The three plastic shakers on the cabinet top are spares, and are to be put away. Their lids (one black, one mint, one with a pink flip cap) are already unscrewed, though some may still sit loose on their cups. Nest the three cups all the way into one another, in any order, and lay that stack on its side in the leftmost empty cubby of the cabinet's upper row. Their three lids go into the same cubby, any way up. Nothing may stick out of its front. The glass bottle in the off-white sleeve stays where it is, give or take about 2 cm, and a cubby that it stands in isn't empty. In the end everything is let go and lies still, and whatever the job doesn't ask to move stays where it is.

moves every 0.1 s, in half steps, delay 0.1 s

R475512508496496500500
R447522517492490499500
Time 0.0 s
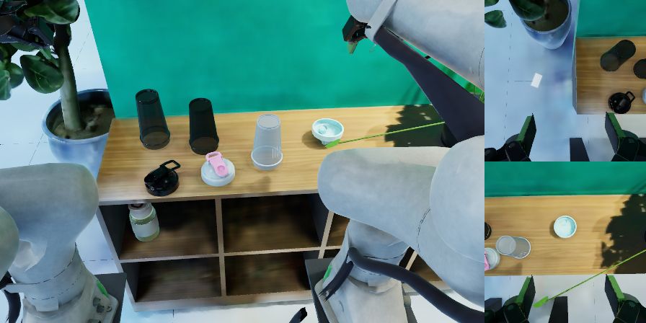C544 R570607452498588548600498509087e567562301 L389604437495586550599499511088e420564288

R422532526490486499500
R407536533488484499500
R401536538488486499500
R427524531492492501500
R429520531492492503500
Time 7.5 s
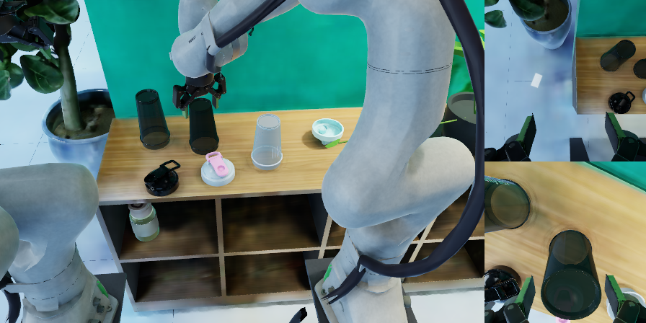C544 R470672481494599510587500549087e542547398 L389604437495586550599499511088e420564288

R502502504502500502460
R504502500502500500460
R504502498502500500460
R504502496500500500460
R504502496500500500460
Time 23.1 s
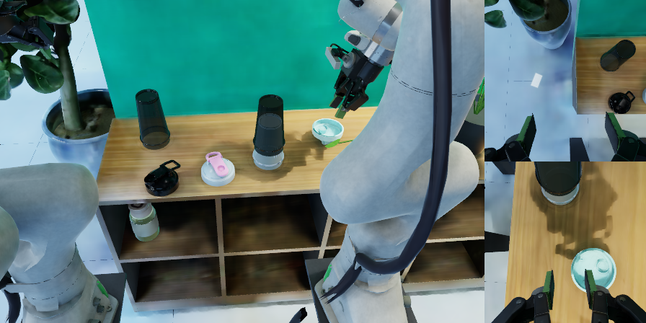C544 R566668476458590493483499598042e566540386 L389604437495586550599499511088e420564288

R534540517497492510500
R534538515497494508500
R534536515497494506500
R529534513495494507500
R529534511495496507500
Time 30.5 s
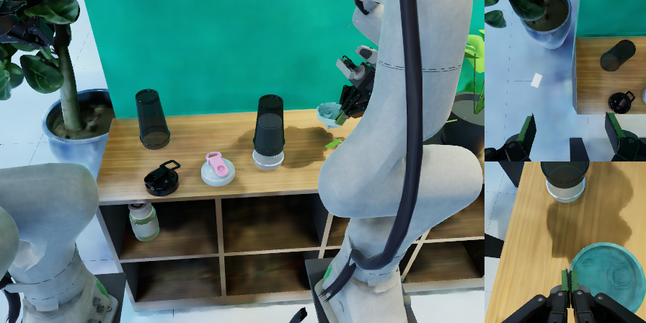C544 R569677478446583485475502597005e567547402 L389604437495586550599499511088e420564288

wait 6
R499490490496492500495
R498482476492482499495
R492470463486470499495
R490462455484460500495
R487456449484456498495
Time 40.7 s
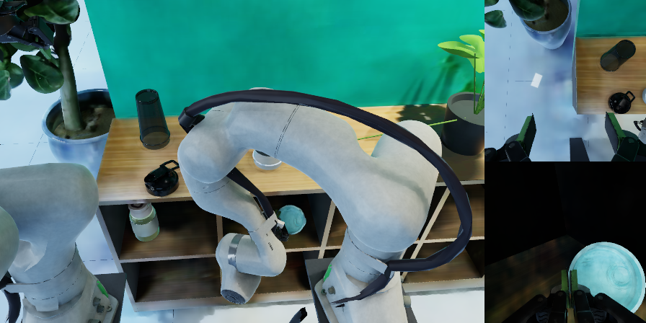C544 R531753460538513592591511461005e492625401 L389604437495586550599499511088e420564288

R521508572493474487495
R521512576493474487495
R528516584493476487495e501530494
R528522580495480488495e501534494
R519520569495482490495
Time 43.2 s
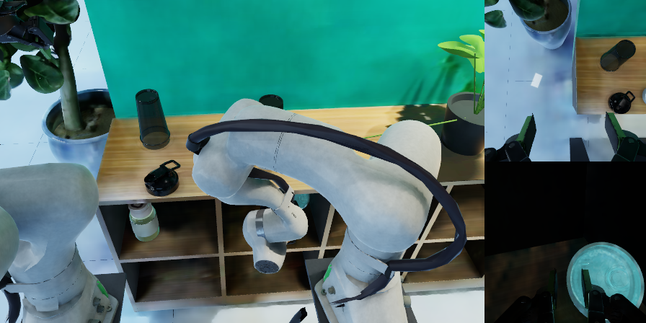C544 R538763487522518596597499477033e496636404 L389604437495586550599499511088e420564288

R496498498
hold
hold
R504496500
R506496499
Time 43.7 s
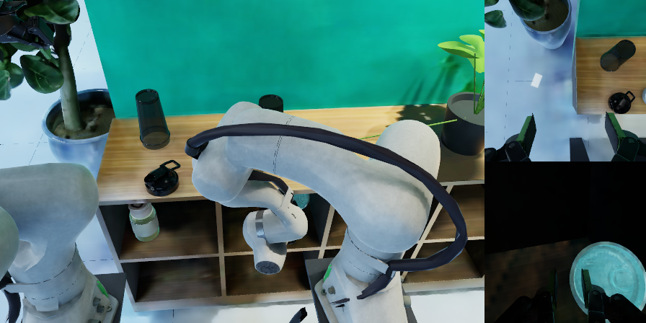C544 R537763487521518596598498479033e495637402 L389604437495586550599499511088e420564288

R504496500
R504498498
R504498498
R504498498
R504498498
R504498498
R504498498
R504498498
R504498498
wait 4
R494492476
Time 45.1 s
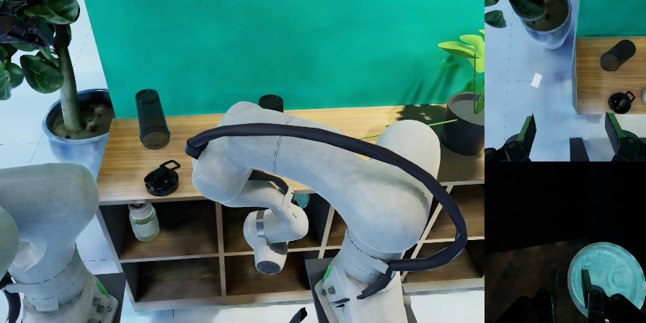C544 R537763487521518596598499479033e495637402 L389604437495586550599499511088e420564288

R487486453
R481482425
R473476410
R469472407
R469474405504494500500
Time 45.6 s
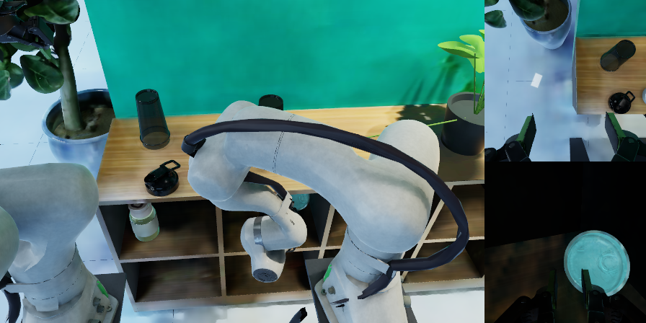C544 R536763476524520595597499476033e493635399 L389604437495586550599499511088e420564288

R471476404506494499500
R473478404506496499500
R479480430
R477482432e477490448
R477482428e479490446
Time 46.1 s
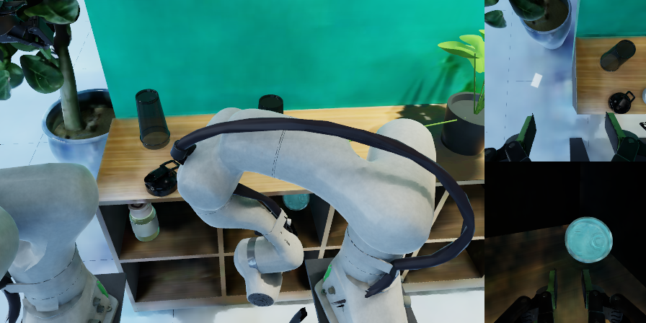C544 R532762459523519596597499477033e489632391 L389604437495586550599499511088e420564288

R474482418
R475484432
R477484428504494500500
R479482426
R478482416
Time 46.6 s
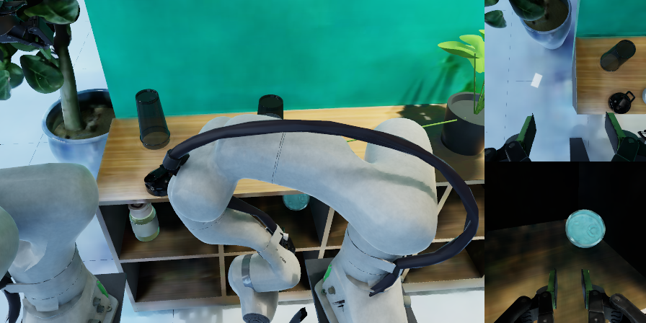C544 R528761445522519596597499477033e486632384 L389604437495586550599499511088e420564288

R479484432
R477484430
R479484426
R478484416
R481484431
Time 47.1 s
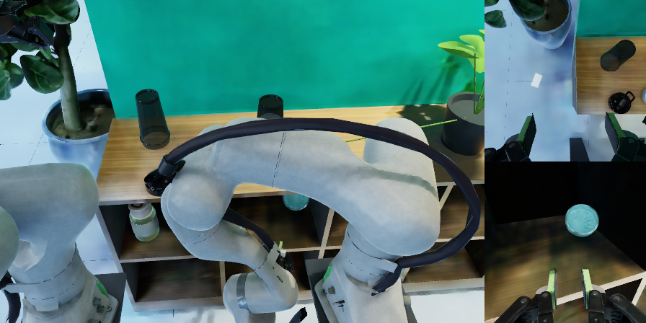C544 R525760432523519596597499477033e484630379 L389604437495586550599499511088e420564288

R462448437505504506532e486454459
R446412443507512511532e485416469
R432374444510518517532
R426350445510518519518
R442336455510518517506
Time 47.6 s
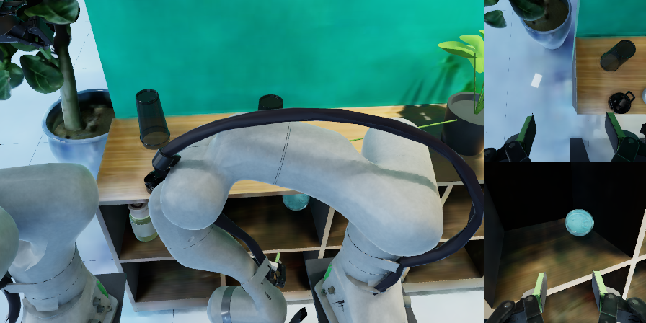C544 R518751419528517594595506470063e483622374 L389604437495586550599499511088e420564288

R459330466508518517500
R482328484507518515500
R498328498507518515500e550334535
R513330511506524518500e567334548
R522334516504530522500
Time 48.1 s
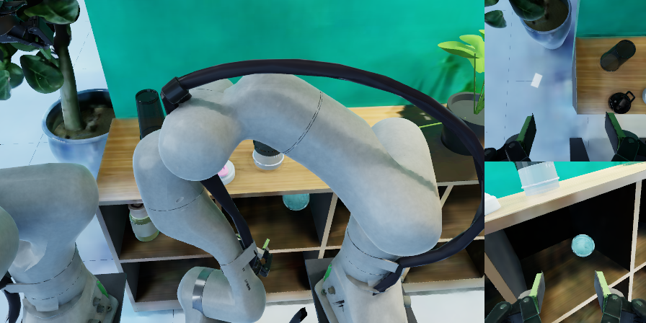C544 R510718414538514591589519459066e488591374 L389604437495586550599499511088e420564288

R522360516503536528500
R515380513503540534500
R511414505503542536500
R506442497504542538500
R501468494504542538500e555448529
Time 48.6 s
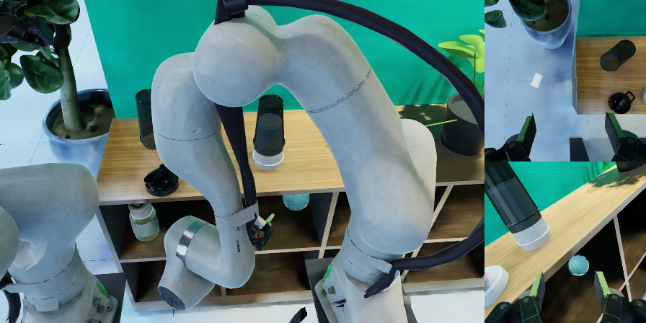C544 R514697417556519581573535441066e500569380 L389604437495586550599499511088e420564288

R499482490505542536500e545464532
R497492490503544534500
R491496491503548534500
R481494492503548534500
R473490493503550532500
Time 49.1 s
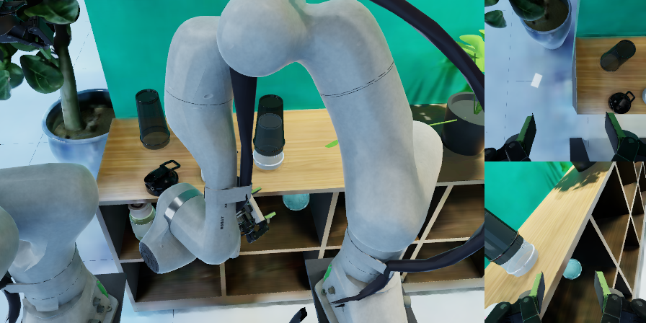C544 R516692417573530561542552425066e509560385 L389604437495586550599499511088e420564288

R471492495500534524500
R474496496500520516500
R480502496499508508500
R483506492498504504500
R483506492
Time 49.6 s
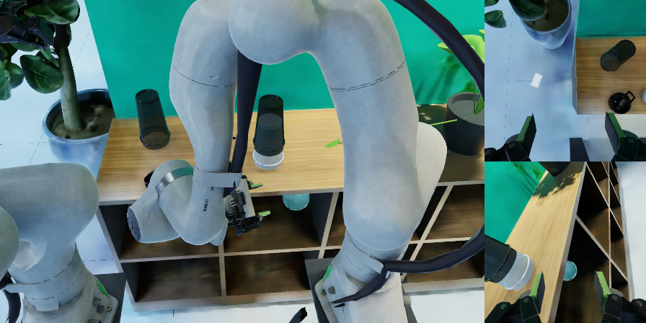C544 R515691417578536551526556421066e513557386 L389604437495586550599499511088e420564288

R483506492
R484506496
R486504497
R492504499
R496504500
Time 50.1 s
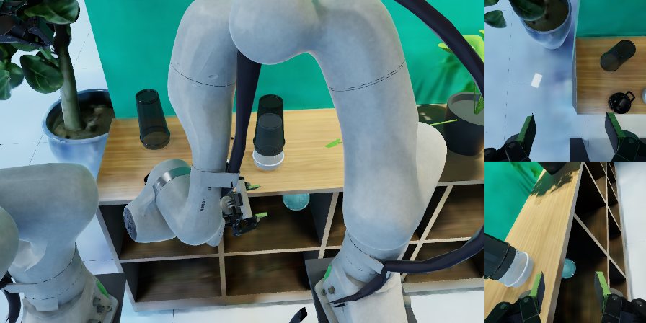C544 R513691416578538551524556421066e513557386 L389604437495586550599499511088e420564288

R500504500
R502504500
R502504500
hold
hold
hold
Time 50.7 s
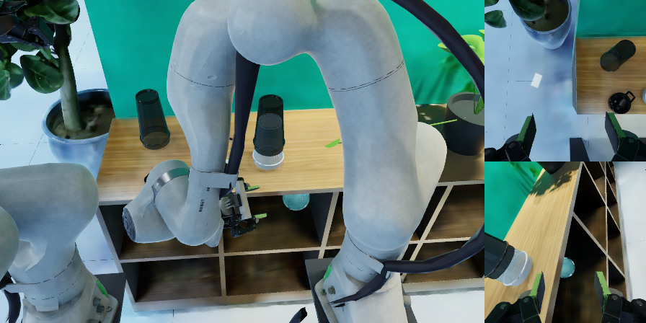C544 R513692416578538550524555420066e513558387 L389604437495586550599499511088e420564288

hold
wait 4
R494492501501514506500
R490486499499530514500
R482478498498542520500
R474472502496548524500
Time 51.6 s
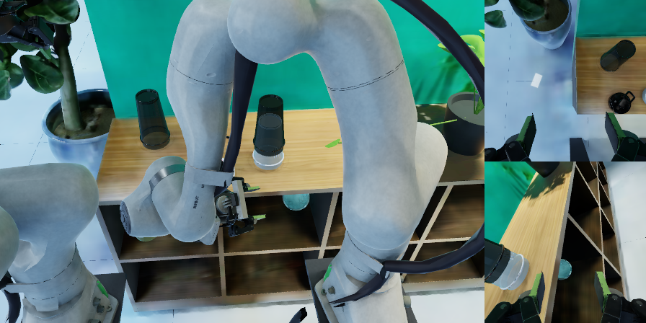C544 R512691415582541541513555418066e514558388 L389604437495586550599499511088e420564288

R468466503493550527500
R462464502489548527500
R458464502487546527500
R454468502487546527500
R450472503487546527500
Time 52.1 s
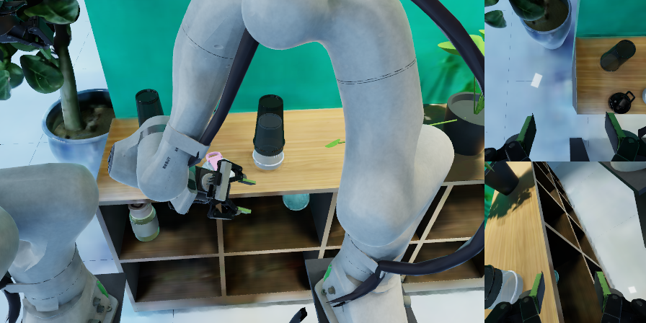C544 R506686414584553512480551416066e520555391 L389604437495586550599499511088e420564288

R448474505487546527500e538488524
R445476509486546525500e535494529
R443478509486548525500
R441478512486548523500
R439480510488548523500
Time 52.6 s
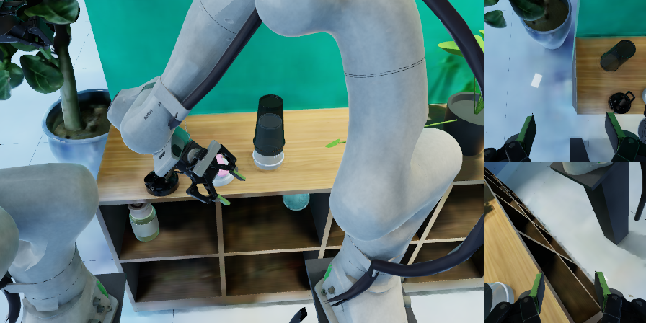C544 R496682415573565481446538425066e526553396 L389604437495586550599499511088e420564288

R435482512488546521500
R433484514490546519500
R433488518490548519500
R432492523492550517500e518518542
R432496529493554515500e518520544
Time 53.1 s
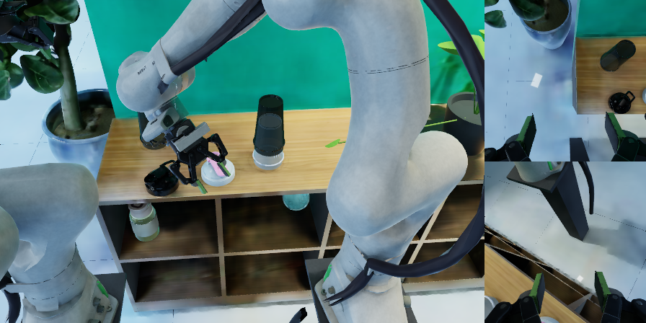C544 R484677417551572453419522446066e530554401 L389604437495586550599499511088e420564288

R429498531493556515500
R425502533493556515500
R425502533493556515500
R425504535493556513500
R427504539493556511500
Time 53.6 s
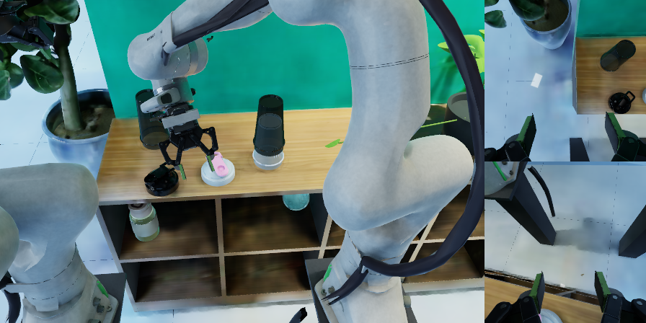C544 R473676421526573437404511473066e533556407 L389604437495586550599499511088e420564288

R432508543491556507500
R434510546489556507500
R438514548484556505500
R440516550482554506500
R445518551480554506500
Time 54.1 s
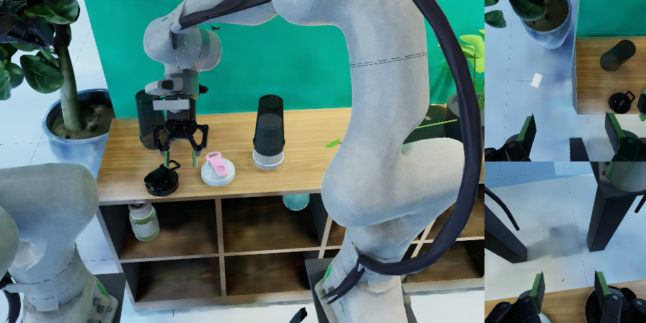C544 R461675428497567426400503506066e536560413 L389604437495586550599499511088e420564288

R447520553478552506500
R464518540486538503500
R467518537486534501500
R467516533486532501500
R465514531486532501500
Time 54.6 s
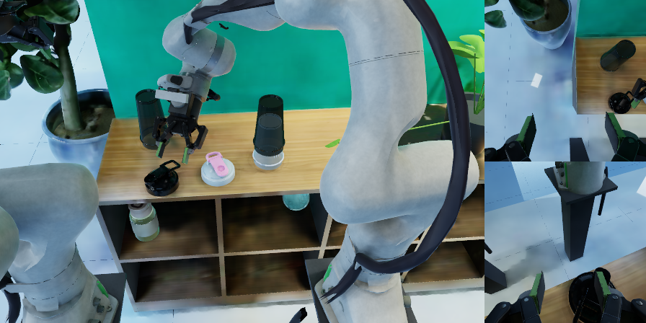C544 R454676435473556422405499532066e539565420 L389604437495586550599499511088e420564288

R474514527492524501500
R480516524492522501500
R482514522492520501500
R480514522492520501500
R480516522492520501500
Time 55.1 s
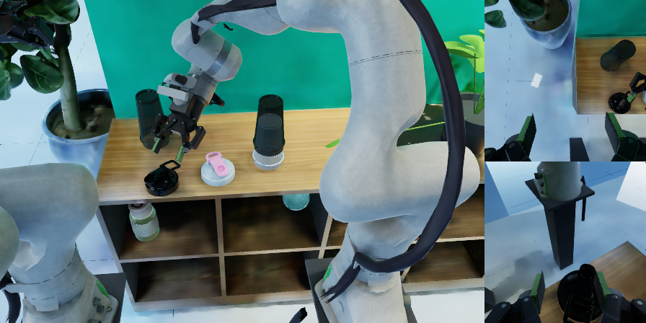C544 R450676439461550423410499545066e541568422 L389604437495586550599499511088e420564288

R480516522492520501500
R482516520492520501500
R485514515496514498500
R489512511498510498500
R491510507500506496500
